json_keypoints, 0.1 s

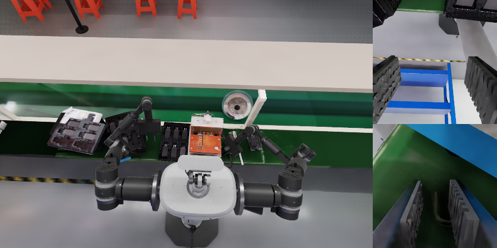R 395 -225 16, -27 46 -85, 86 51 0, 20. L 391 305 232, -50 -3 -86, 6 -100 0, 53. Camera -175 31 1445, 49 3 -87, 5 -100 -1
{"right": {"points": [427.6, -279.9, 117.9, 377.4, -235.0, 16.6, 412.3, -214.5, 16.4]}, "left": {"points": [451.2, 308.8, 335.5, 393.1, 269.1, 231.7, 388.9, 341.8, 231.8]}}

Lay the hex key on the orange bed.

{"right": {"points": [427.6, -280.0, 117.9, 379.7, -233.6, 16.5, 410.1, -215.9, 16.4]}, "left": {"points": [451.2, 308.9, 335.5, 393.3, 269.5, 231.6, 389.1, 341.5, 231.7]}}
